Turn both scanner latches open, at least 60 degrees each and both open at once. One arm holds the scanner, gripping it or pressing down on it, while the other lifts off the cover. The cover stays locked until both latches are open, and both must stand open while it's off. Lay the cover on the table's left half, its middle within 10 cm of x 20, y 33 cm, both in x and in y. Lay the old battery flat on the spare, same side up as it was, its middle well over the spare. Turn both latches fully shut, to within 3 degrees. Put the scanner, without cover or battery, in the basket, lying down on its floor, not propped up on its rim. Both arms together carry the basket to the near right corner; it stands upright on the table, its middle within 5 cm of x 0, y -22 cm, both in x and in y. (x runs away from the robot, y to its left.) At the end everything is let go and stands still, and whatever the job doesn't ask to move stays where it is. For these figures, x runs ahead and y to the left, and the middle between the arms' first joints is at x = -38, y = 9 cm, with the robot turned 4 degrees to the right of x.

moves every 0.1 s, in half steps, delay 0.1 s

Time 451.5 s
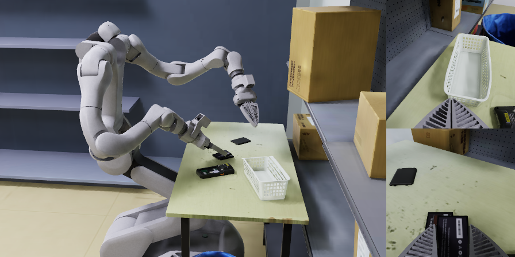C520 R534693705570560539549499413045e416654614 L568659694524568430406498465000e480616797

R516512536
R507514520
R502510509
R500508506
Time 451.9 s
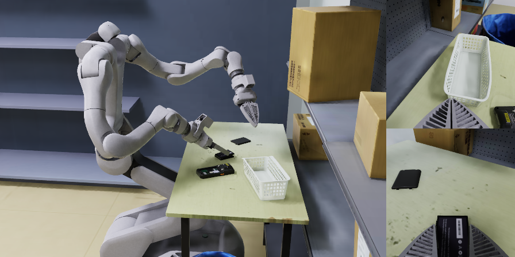C520 R537696711570560539549498413045e419656620 L568659694524568430406498465000e480616797

R500506503500498500514
R498504501501498502511
R500500500500500500506
hold
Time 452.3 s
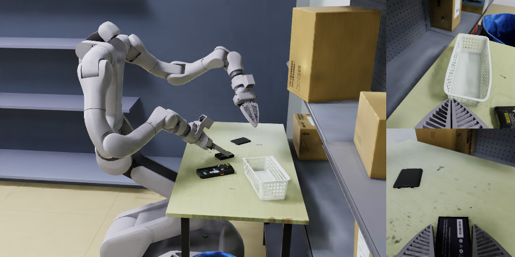C520 R536697712570560539550499413054e419656620 L568659694524568430406498465000e480616797

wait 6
R500496500
R500492500
R498482491
R497472484
